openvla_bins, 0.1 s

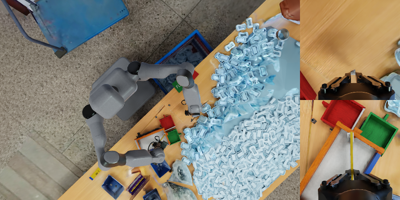R 67 343 1917, 4 -11 99, 82 57 3, 5. L 318 121 1978, 1 23 97, 100 -3 0, 10. Camera 2011, 1 4 -100

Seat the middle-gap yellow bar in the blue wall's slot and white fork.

127 130 128 128 128 128 0 128 128 128 128 128 128 0
